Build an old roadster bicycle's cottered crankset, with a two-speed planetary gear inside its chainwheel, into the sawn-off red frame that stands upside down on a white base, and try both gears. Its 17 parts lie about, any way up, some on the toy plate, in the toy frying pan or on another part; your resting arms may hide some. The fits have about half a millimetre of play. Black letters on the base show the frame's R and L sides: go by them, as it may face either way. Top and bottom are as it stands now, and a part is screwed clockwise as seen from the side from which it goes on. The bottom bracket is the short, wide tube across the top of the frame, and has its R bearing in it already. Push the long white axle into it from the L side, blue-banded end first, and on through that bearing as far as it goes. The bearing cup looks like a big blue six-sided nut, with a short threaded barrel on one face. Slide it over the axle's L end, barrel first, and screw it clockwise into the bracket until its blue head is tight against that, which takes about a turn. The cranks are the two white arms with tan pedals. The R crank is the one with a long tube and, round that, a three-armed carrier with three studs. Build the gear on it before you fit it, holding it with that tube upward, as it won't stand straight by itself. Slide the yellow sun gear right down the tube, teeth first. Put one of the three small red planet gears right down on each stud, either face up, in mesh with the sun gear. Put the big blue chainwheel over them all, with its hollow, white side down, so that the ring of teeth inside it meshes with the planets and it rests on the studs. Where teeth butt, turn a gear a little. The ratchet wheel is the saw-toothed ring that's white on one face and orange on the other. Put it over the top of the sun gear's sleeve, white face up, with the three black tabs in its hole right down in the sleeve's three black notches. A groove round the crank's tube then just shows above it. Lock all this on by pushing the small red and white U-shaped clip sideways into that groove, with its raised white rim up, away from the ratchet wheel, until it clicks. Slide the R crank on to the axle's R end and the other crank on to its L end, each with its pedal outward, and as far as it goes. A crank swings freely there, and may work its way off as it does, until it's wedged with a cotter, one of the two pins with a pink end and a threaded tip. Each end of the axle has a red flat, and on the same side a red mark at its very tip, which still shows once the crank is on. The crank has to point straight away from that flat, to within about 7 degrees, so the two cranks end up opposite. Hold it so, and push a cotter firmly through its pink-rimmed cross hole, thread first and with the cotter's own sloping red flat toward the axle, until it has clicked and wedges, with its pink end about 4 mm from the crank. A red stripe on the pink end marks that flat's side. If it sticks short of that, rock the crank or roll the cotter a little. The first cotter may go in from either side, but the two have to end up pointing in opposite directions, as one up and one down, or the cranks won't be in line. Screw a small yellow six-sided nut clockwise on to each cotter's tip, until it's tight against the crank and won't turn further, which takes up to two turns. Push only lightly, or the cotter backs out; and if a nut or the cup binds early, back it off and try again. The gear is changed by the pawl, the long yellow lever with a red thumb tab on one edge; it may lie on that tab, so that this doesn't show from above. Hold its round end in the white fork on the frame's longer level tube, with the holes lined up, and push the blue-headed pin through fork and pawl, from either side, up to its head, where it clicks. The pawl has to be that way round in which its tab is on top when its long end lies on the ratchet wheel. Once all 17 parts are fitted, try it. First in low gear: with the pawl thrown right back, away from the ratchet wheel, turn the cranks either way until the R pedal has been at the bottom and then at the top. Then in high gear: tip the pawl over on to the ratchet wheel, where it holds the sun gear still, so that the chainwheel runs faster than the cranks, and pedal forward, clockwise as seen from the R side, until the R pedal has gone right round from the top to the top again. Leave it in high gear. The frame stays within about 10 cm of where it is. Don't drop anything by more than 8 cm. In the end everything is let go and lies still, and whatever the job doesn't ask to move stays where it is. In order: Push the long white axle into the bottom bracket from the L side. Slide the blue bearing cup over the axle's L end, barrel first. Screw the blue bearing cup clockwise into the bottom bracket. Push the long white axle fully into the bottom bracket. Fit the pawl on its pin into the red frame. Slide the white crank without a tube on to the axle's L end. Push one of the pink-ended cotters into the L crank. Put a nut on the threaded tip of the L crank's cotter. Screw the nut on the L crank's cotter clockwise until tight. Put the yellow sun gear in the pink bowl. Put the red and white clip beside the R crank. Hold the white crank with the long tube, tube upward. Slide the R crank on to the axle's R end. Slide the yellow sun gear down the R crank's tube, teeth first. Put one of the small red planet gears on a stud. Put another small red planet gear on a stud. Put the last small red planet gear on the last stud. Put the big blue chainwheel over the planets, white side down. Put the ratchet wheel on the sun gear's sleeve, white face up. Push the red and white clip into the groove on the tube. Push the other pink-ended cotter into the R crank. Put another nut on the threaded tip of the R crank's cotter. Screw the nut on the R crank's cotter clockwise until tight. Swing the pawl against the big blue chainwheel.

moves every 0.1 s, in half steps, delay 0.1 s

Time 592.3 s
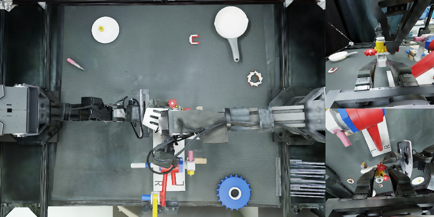C587 R506672250500600499404501528029 L511682256600500500500499400028

R503510501
R503510501
R503510501
R503508501
R503508501
R503504501
